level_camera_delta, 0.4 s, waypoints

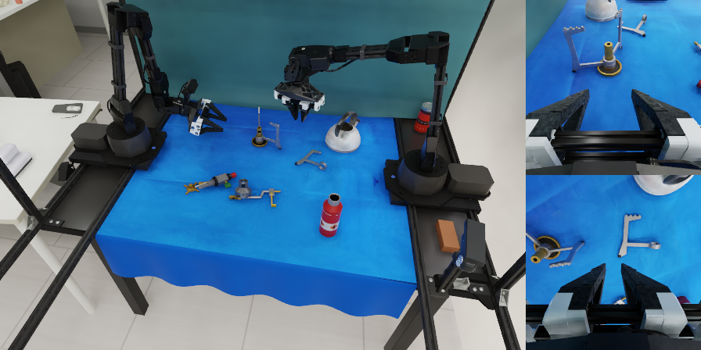R 114 637 913, 13 99 6, 81 -7 -58, 20. L -149 713 985, 95 30 -11, -12 1 -99, 55. Camera 792, -1 70 71, 100 1 0

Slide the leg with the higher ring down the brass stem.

R537558501448508528499 L500499500500500500500
